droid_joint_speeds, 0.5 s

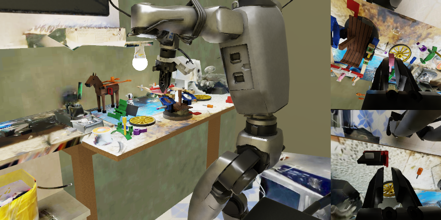R joints -87 -95 108 -15 -65 -49 11, 168 -255 64, 0 4 -100, -19 98 4, 14. L joints -90 79 -86 -41 12 0 -72, 206 123 118, 13 2 -99, -29 96 -2, 9. Camera -363 749 302, 64 -71 -29, -74 -67 0

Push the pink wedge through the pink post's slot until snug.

[0.00, 0.00, 0.00, 0.00, 0.00, 0.00, 0.00, 0.82, -0.07, -0.31, 0.01, 0.23, 0.00, -0.17, -0.03, 1.00]
